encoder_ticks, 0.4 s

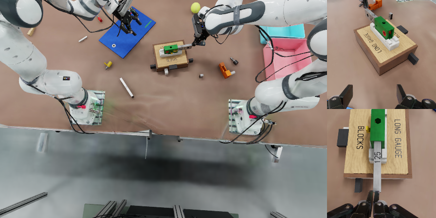R joints -5 6 44 -138 25 149 -85, 379 -151 138, -8 33 -94, 97 24 0, 3. L joints 4 11 -25 -129 -52 129 125, 439 204 161, -21 -65 -73, -95 31 0, 73. Camera -246 9 1035, 22 1 -98, 6 -100 0
1996,2115,2545,475,2328,3741,1079,3,2095,2175,1762,576,1458,3518,3467,73

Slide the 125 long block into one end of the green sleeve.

1998,2129,2545,478,2319,3752,1084,3,2095,2175,1762,576,1458,3518,3467,74
